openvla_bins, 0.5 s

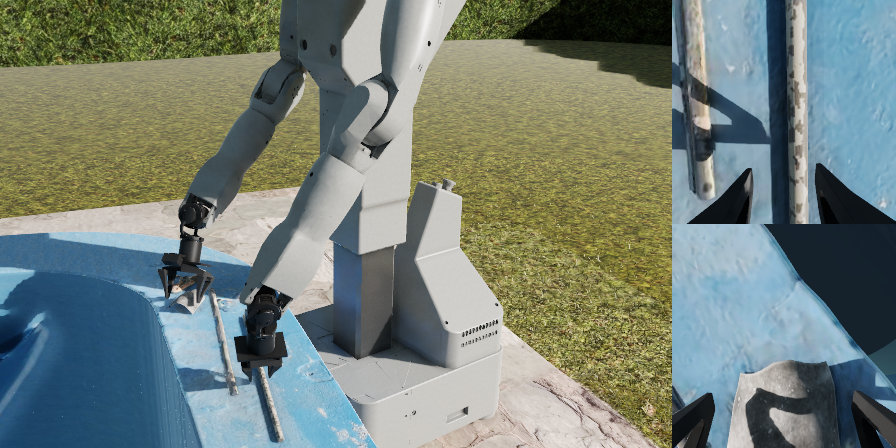R -393 186 1952, -13 99 -10, -95 -10 28, 84. L -162 319 1612, -8 77 63, 97 -7 22, 38. Base. Camera 884, 0 -94 -34

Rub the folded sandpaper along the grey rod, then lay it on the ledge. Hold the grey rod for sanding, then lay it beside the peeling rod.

128 94 120 132 130 127 241 137 90 111 127 129 124 108 128 128 128
